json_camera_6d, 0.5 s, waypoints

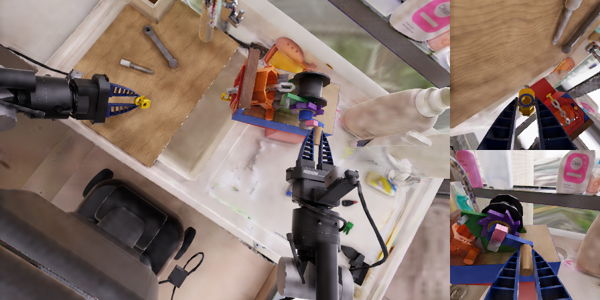R 200 -31 553, 14 -94 32, 97 20 16, 17. L -234 -127 651, 72 -11 69, 34 -81 -47, 24. Camera 743, 15 -8 -98
{"right": {"position": [0.200, -0.031, 0.553], "rotation": [0.216, -0.285, -0.934, 0.966, 0.199, 0.163], "gripper": 0.017}, "left": {"position": [-0.234, -0.127, 0.651], "rotation": [-0.612, -0.571, 0.547, 0.336, -0.814, -0.473], "gripper": 0.024}}

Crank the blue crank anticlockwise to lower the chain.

{"right": {"position": [0.200, -0.031, 0.553], "rotation": [0.216, -0.285, -0.934, 0.966, 0.199, 0.163], "gripper": 0.000}, "left": {"position": [-0.225, -0.119, 0.650], "rotation": [-0.644, -0.431, 0.632, 0.254, -0.900, -0.355], "gripper": 0.000}}
